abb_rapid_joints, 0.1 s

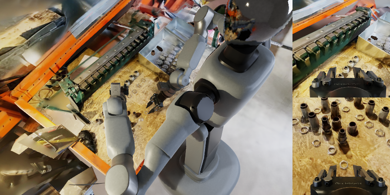R joints -3 70 -90 109 86 -18 41, 295 121 26, 29 50 -82, 86 -51 0, 39. L joints 110 -9 -47 -124 -62 19 11, 428 190 240, 57 -59 -58, -72 -69 0, 40. Camera -148 619 1277, 35 -38 -86, -74 -67 0
T_ROB_R: MoveAbsJ [-2.9,70.2,-90.3,109.1,86.3,-18.4,41.5], vmax, fine, tool0;
T_ROB_R: g_MoveTo 38.6;
T_ROB_L: MoveAbsJ [109.7,-9.3,-47.2,-123.8,-62.4,19.2,11.5], vmax, fine, tool0;
T_ROB_L: g_MoveTo 39.7;

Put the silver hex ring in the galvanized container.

T_ROB_R: MoveAbsJ [-3.8,71.1,-90.6,107.1,85.7,-17.9,40.6], vmax, fine, tool0;
T_ROB_R: g_MoveTo 38.3;
T_ROB_L: g_MoveTo 39.8;
